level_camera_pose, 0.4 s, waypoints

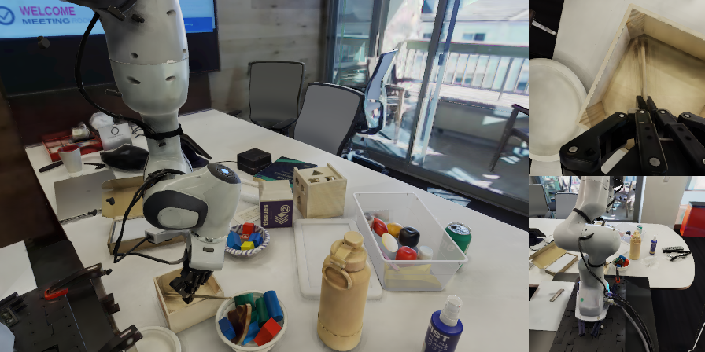R -190 591 548, -33 94 0, 55 19 82, 5. Camera 635, -1 45 89, 100 2 0
R453648387467594500555519582005

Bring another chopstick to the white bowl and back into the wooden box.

R453647387467594501555518582028
